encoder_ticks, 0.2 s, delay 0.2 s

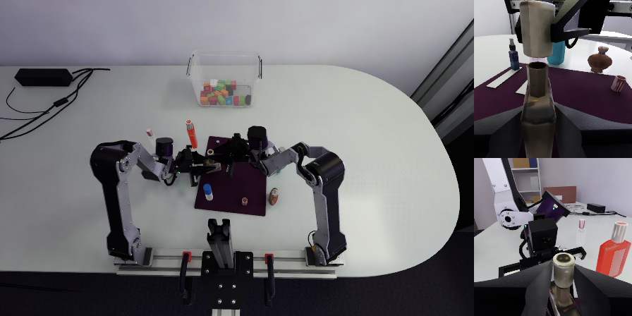R joints 32 117 50 46 -45 -16, 328 63 122, 18 95 -26, 98 -19 0, 21. L joints -11 122 39 41 58 37, 328 69 42, 21 -92 -34, -98 -22 -1, 25. Camera -135 -35 884, 50 1 -86, 0 -100 -1
2416,3380,2620,2570,1536,1870,21,1919,3433,2496,2517,2711,2473,25

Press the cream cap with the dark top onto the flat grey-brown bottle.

2414,3403,2615,2596,1535,1866,0,1919,3433,2496,2517,2711,2473,0
